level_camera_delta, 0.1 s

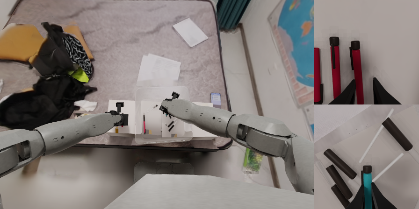R 79 946 339, 9 96 27, 89 5 -46, 9. L -214 946 263, 2 98 22, 100 -2 -1, 23. Base. Head 0 68. Camera 1094, 0 93 37, 100 0 0

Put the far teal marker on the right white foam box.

R494494493499499500491 L503474497502499498501 B500500500
